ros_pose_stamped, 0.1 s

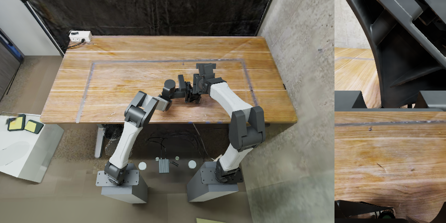R 423 -179 113, 66 -5 -75, -5 -100 3, 52. L 429 -177 62, 11 -99 1, -99 -11 2, 21. Camera -151 30 904, 49 -2 -87, -2 -100 1
right_pose: {position: {x: 0.4229, y: -0.1791, z: 0.1128}, orientation: {x: 0.935, y: -0.019, z: 0.354, w: 0.021}}
right_gripper: {position: 0.0524}
left_pose: {position: {x: 0.4293, y: -0.1771, z: 0.0624}, orientation: {x: 0.529, y: -0.465, z: 0.523, w: 0.480}}
left_gripper: {position: 0.0212}

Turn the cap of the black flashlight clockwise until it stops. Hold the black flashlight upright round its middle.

right_pose: {position: {x: 0.4226, y: -0.1750, z: 0.1265}, orientation: {x: 0.925, y: -0.035, z: 0.377, w: 0.017}}
right_gripper: {position: 0.0525}
left_pose: {position: {x: 0.4280, y: -0.1765, z: 0.0641}, orientation: {x: 0.524, y: -0.469, z: 0.523, w: 0.480}}
left_gripper: {position: 0.0598}
